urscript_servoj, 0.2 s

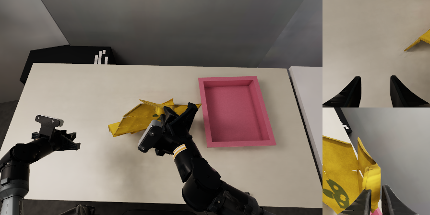R joints 66 79 -81 -52 55 10, 279 -13 399, 87 29 -41, 50 -48 72, 11. L joints 32 68 -45 -29 48 53, 276 339 189, 56 -13 -82, -22 -97 1, 33. Camera 62 -5 887, 43 1 -90, 3 -100 0
servoj([1.1530, 1.3839, -1.4165, -0.9023, 0.9627, 0.1732]) # right
rq_move(226) # right
servoj([0.5501, 1.1878, -0.7835, -0.5097, 0.8298, 0.9291]) # left
rq_move(172) # left

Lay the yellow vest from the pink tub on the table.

servoj([1.2036, 1.3799, -1.3987, -0.8290, 1.0066, 0.1320]) # right
rq_move(255) # right
